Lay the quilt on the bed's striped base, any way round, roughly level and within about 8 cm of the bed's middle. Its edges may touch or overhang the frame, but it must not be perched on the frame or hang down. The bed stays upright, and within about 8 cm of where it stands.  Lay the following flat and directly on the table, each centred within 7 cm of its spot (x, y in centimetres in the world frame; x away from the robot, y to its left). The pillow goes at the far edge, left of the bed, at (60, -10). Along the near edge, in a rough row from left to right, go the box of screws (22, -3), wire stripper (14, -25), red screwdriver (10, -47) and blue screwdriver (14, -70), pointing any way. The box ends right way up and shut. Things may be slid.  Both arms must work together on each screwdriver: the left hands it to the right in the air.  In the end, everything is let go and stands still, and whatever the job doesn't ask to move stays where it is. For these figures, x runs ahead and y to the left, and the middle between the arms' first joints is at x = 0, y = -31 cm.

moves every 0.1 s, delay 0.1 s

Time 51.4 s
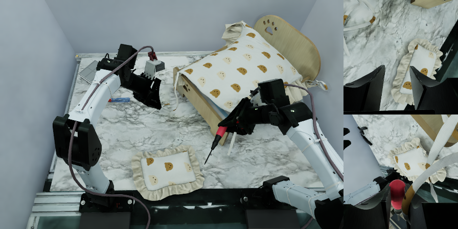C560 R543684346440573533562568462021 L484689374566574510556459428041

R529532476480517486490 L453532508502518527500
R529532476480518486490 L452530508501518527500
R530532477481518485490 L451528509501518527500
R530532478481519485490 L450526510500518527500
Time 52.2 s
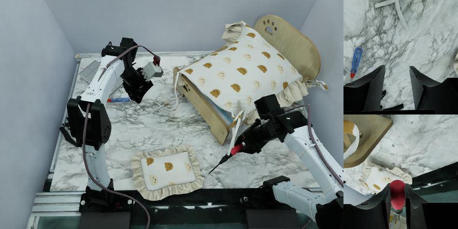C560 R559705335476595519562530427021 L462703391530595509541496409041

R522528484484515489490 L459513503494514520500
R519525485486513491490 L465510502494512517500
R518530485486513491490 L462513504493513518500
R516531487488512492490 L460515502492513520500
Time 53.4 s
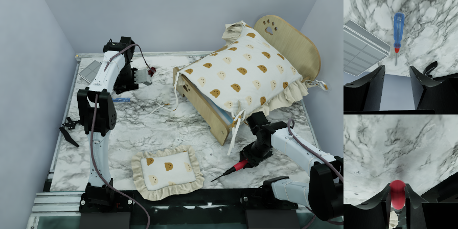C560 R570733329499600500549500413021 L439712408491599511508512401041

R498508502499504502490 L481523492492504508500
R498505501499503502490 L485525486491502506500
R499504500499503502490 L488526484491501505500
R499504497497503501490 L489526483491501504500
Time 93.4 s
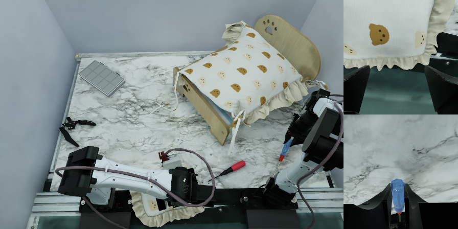C560 R619732351498600503584503446019 L504714293496595532597496525091

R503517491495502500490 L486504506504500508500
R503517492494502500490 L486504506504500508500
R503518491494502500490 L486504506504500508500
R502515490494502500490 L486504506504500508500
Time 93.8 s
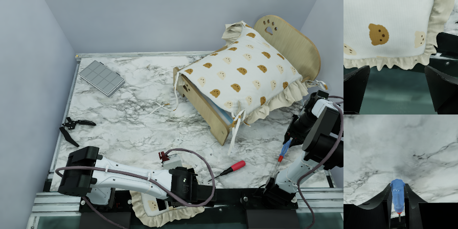C560 R619734352499600503584503446019 L504715293496595532597496525091

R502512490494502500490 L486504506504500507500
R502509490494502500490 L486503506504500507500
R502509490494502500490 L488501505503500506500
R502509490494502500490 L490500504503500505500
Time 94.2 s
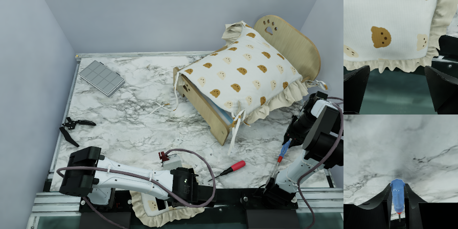C560 R620736352499600503584503446019 L503715294494594533597498525091

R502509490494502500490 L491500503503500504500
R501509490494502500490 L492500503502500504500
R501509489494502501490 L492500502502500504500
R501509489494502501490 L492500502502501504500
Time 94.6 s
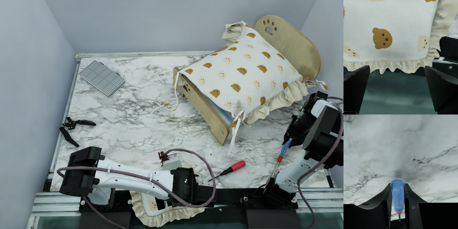C560 R620736352499600504584503446019 L502715294493594534597498526091

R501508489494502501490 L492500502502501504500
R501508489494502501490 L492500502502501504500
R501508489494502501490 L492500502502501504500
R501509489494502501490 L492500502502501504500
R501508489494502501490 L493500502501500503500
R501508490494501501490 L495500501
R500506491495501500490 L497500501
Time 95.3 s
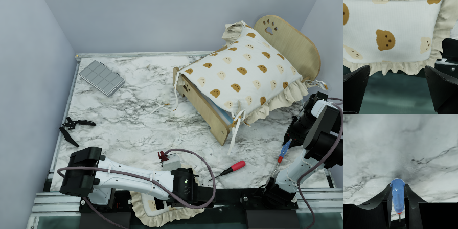C560 R620736351499600503584502446019 L501715294491593535597500525091

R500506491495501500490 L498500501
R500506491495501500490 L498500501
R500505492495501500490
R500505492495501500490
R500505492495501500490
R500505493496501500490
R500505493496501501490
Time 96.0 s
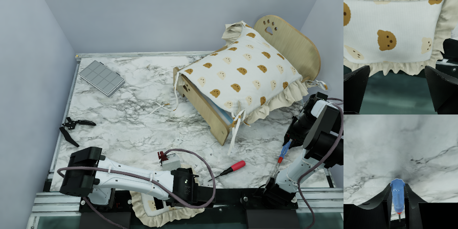C560 R620736351499600502584502445019 L501715294490593535597500525091

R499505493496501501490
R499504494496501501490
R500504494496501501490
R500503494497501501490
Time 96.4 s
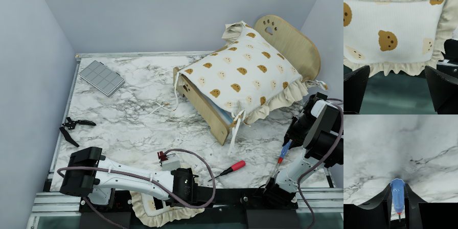C560 R620737351499600501584501445019 L500716294490593535597501525091

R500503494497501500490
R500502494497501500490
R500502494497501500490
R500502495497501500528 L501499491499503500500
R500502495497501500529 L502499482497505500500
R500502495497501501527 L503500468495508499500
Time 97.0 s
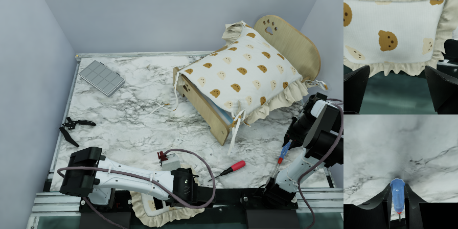C560 R620737350499600501584501445032 L500716294490593535597501525091

R499502495497501501500 L504500456492510499500
R499502495 L505500455491509498500
R500496495 L506505453490508498500
R500490495 L508510453489508498500
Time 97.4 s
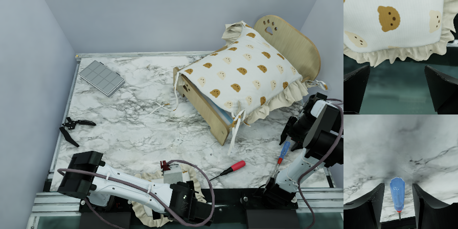C560 R620737350499600501584501445047 L499716282494594533599502512091

R500484496 L511514450489508498500
R501470497 L511527461490505498500
R502456500 L510537473492502498500
R502452500 L508540484493500498500
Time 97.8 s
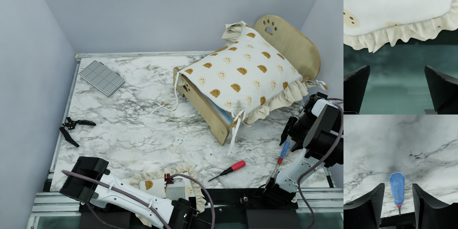C560 R620734350498600498584501445047 L500720273496596528600503504091

R502447498 L506535497494496497500
R499448494 L507529506494493496500
R498454492497501501500 L506521509495492495500
R498456492 L505513518495490495500
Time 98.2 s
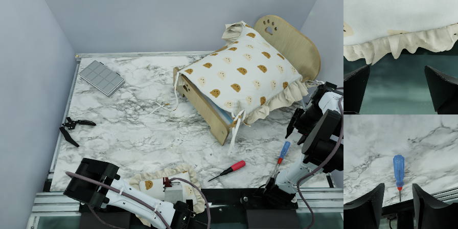C560 R621721352499600501584501445047 L497731274494596527600505506091

R497458491 L503505522496490495500
R498464491 L501500531497490495500
R498470492 L499497536497492495500
R498479492 L501497525498497496500
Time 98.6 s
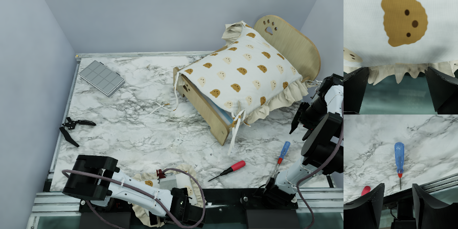C560 R621711352499600500584501445047 L495734283491596525598504519091

R499486493 L500498527499499496500
R500489494 L498499530500501497500
R501490496 L498500529501501497500
R501490498 L497499536502501497500
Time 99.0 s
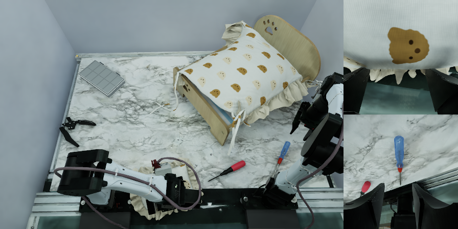C560 R620709350498600498584501445047 L492734292490597524597504525091

R502490498 L497499538503503497500
R502490498 L498499537502504497500
R502490499 L497498542503504497500
R502490499 L497498542503505497500
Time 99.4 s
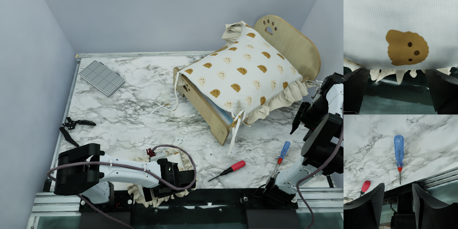C560 R620709350497600498584501445047 L489734303489596525596504528091

R502490499 L498499540504505497500
R502490499 L497499543504506497500
R502490499 L497499544504507497500
R502491499 L498499543504507497500
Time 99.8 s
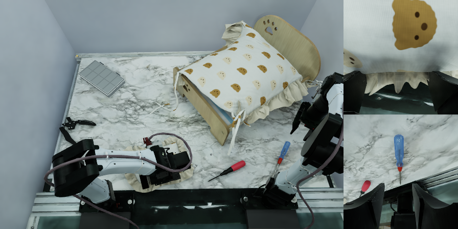C560 R620708350497600498584501445047 L485734315488596526596504528091

R501494498 L498498545504507497500
R501498498 L498498546504508497500
L499498544504508497500
L499498547504508497500
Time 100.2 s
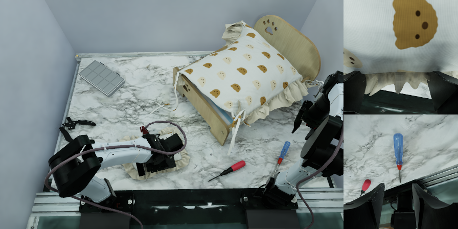C560 R620706350499600499583501445047 L480735328488595527596504528091

L501498549504509497500
L503497549504509496500
L506495553504509495500
L507494555504510494500
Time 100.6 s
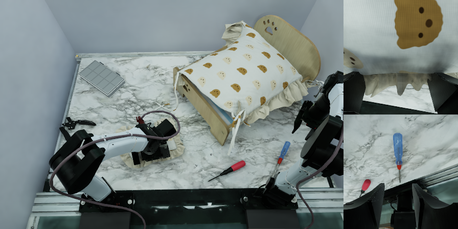C560 R620706349499600499583500445047 L475735337486595528596507526091

L509495553504510494500
L508495555504510494500
L508495556504511494500
L509495554504510494500
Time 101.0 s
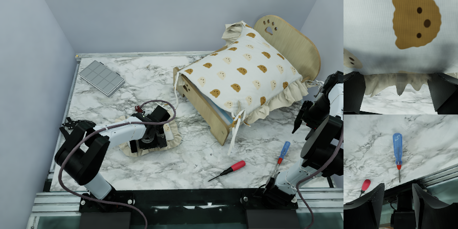C560 R620706349499600499583500445047 L472736349487595527597507522091

L508495557505510494500
L508495558505510494500
L508495555505510494500
L508495559505510494500
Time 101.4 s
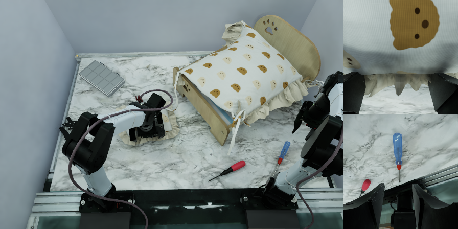C560 R620706349499600499583500445047 L470736361488596527598507517091

L508495559505510494500
L509495557505510494500
L507495557505509495500
L506495557504508495500
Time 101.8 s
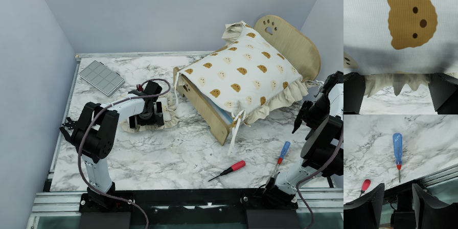C560 R620706349499600499583500445047 L469736375491595529599506512091

L506495554504508495500
L504496555504507495500
L503496554503506496500
L503496551503506496500
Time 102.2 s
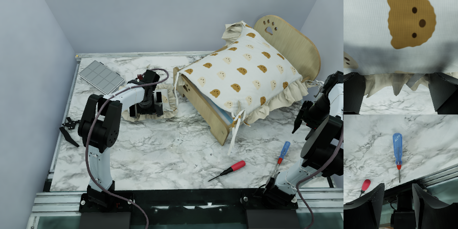C560 R620706349499600499583500445047 L468736388492595530599505509091

L503497553503505496500
L502497552503504496500
L502497549502504496500
L502497550503503496500
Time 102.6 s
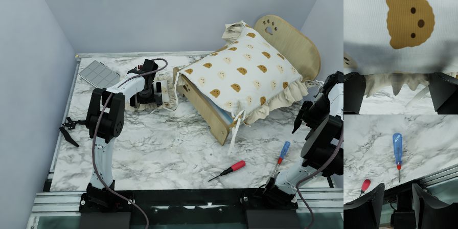C560 R620706349499600498583500445047 L467736402493595530600505508091

L502498544502503496500
L502498541502503496500
L502498533502503496500
L502498527502503497500
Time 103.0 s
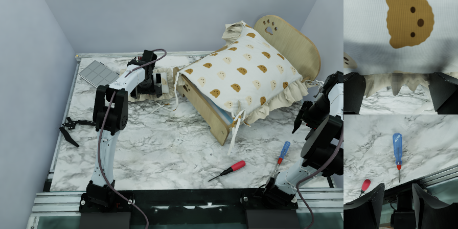C560 R620706349499600498583500445047 L467736414493595531600504508091

L502498524502503497500
L503498524502503496500
L503498524503503496500
L502499521503502496500
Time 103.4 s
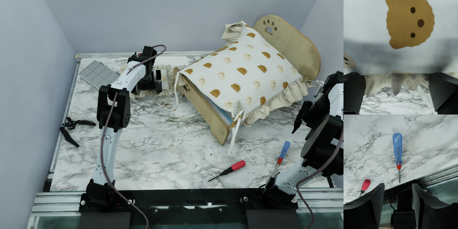C560 R620706349499600498583500445047 L466736418493595530600505508091

L502499519503502496500
L503499519503502496500
L503498520503503496500
L503498520503503496500
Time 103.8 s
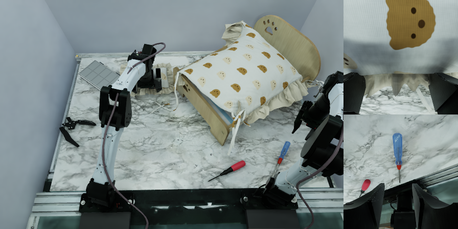C560 R620706349499600498583500445047 L466736421493595529600505508091

L502499517503503496500
L502499513503502496500
L503499511503502496500
L503498512504502496500
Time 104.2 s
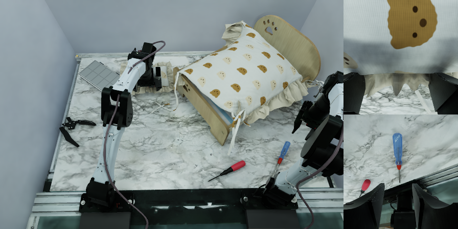C560 R620706349499600498583500445047 L466736423493596529600505508091

L504498513504502496500
L504498513505502496500
L504498514505502496500
L504498514505502496500
L504499514505502496500
L504498514505502496500
L504498514505502496500
L504498514505502496500
L504498514505502496500
L504498514505502496500
L504498514505502496500
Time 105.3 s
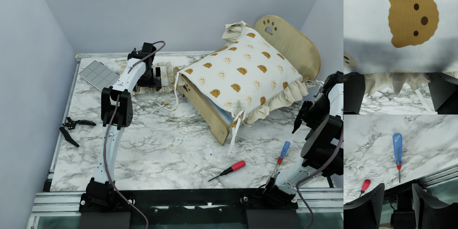C560 R620706349499600498583500445047 L466736423494596528600505507091

L504498512504502497500
L503499509503501498500
L503500506
L502500504
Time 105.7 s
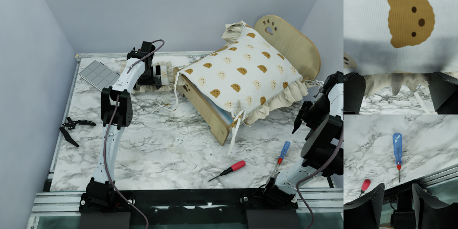C560 R620706349498600498583500445047 L466736425495595531600503507091

L502500504
L502500504
L502500504
L502500503
L502500503
L502500503
L502496496501501499473
L503492488501501499473
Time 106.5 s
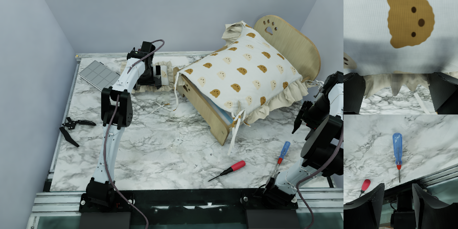C560 R620706349498600498583500445047 L466736425496595531600502507088

L499484476501504499479
L495471466501507500500
L495470471501507501500
L489466480503513501500
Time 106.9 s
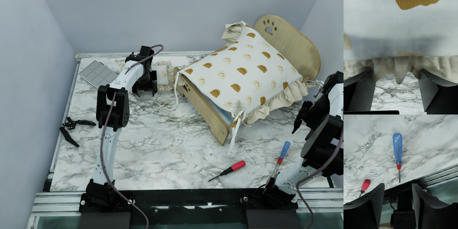C560 R620706349498600498583500445047 L464736416496596526600503504064

L482466487503519501500
L473470483500525502500
L466470483499527503500
L465471482498529503500
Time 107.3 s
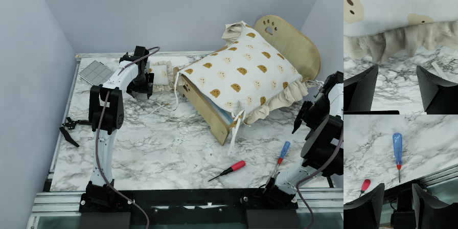C560 R620706349498600498583500445047 L457730411499597526599505486064

L466473479496530503500
L469474476496531503500
L469476475495532503500
L469476472495532503500
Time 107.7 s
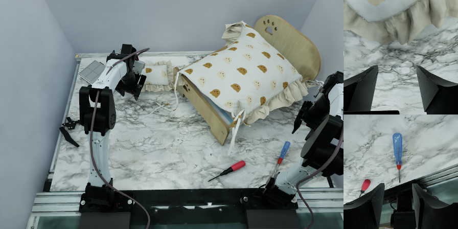C560 R620706349498600498583500445047 L447726408501598522593507464064

L468476473495532503500
L468477471495532502500
L469477471496532502500
L470478469496532502500
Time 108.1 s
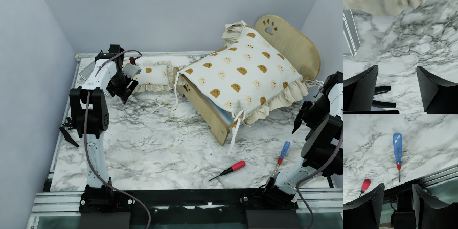C560 R620706349498600498583500445047 L435722402503599516578508438064

L470478469496532502500
L470478469496532502500
L470479470495533501500
L470480468495533501500
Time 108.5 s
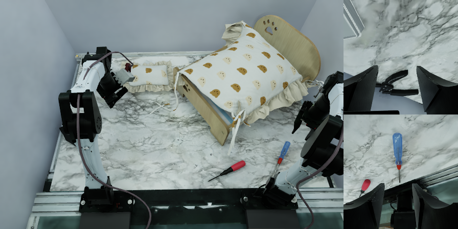C560 R620706349498600498583500445047 L425719396503599512561508421064

L471481468495533501500
L472482466494533501500
L472481466494532500500
L472483466494532500500
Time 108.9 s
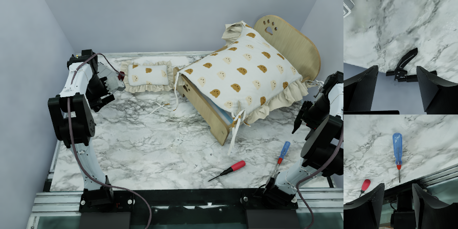C560 R620706349498600498583500445047 L414715389502600507537505407064

L472487465494532500500
L483490471495525500500
L487498475495522500500
L491503478496519500500
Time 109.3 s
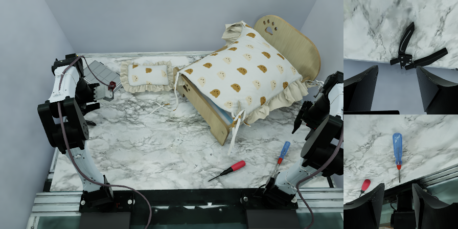C560 R620706349498600498583500445047 L404713383503600503513502401064

L491506479496516500500
L492508483498511501500
L496506491500507501500
L500505494501505501500
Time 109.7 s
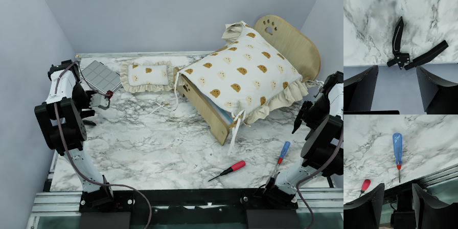C560 R620706349498600498583500445047 L401717379504600498500498400064

L501504495501503501500
L501504494
L501502493
L501502493
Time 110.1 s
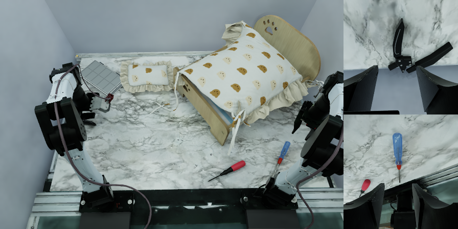C560 R620706349498600498583500445047 L401720379503600499497499400064

L501503493
L501504492
L501502492
L501500492
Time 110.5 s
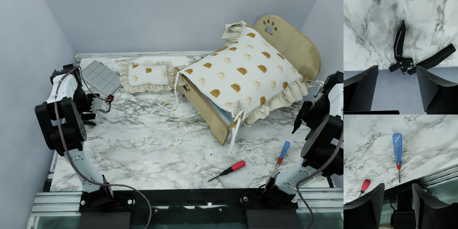C560 R620706349498600498583500445047 L400721379503600500497500400064

L502498491
L502498490
L502499490
L502499490
L502499490
L502499489
L502498489
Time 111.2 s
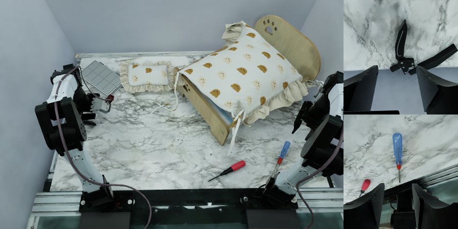C560 R620706349498600498583500445047 L400722380503600501497501400064

L502498491
L501495493
L501495493
L501495493
L501495493
L501496493
L501496493
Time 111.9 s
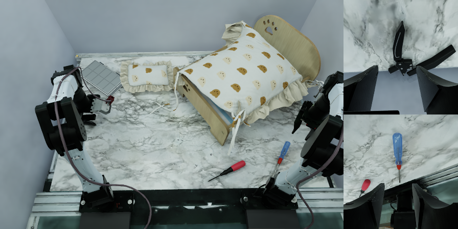C560 R620706349498600498583500445047 L400722379503600499497500400064

L501496494
L502497495
L502498495
L502498495
L502498495
L502498495
L502498495
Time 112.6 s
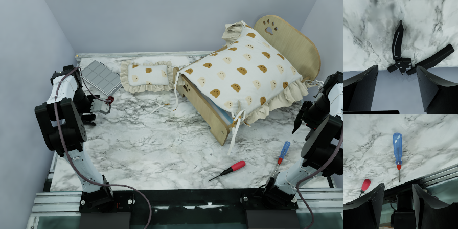C560 R620706349498600498583500445047 L400722378503600500497500400064

L501498496
L501499498
hold
hold
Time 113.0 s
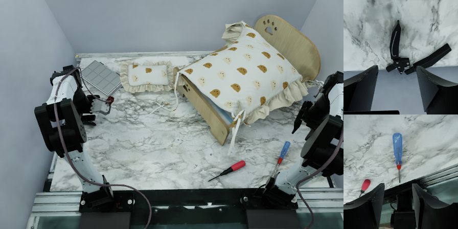C560 R620706349498600498583500445047 L401721377503600499497499400064

hold
L500503501
L499506501500501501500
L498509502
L497511503
L496511507501502502500
L496512509501502502500
L496515509
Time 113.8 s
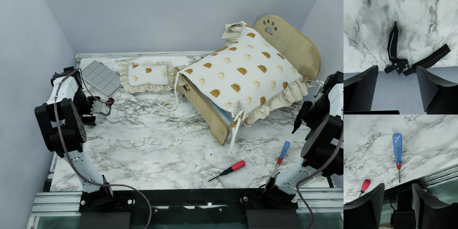C560 R620706349498600498583500445047 L400722377502600498496498400064

L496517508501501502500
L497520508
L498520506499501501500
L498519507
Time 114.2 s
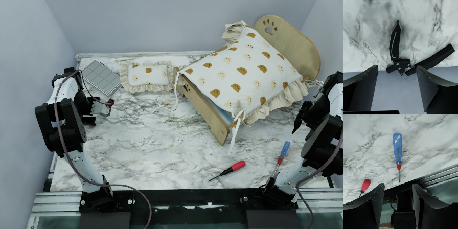C560 R620706349498600498583500445047 L399724378500600500495500400064

L498520507499502501500
L499522506
L499523505
L499524505
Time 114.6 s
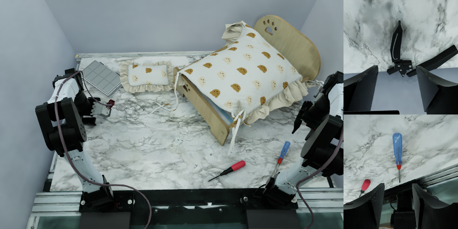C560 R620706349498600498583500445047 L399726378499600500495500400064

L499524506
L499523506
L499523506499501501500
L499523506
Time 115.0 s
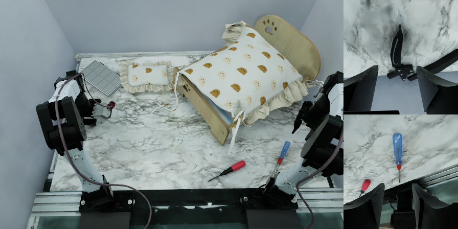C560 R620706349498600498583500445047 L399729378499600500494500400064

L499523505
L500524506
L500521505
L501521505
